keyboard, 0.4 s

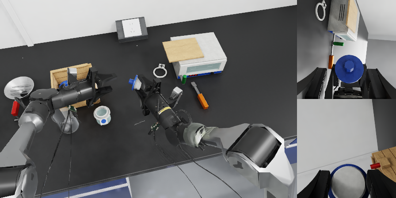R -27 615 483, -54 0 84, -22 97 -14, 39. L -126 593 470, 78 28 56, 25 -96 13, 40. Camera 778, 0 82 57, 100 0 0

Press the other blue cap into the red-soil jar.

R> x15 L> r1
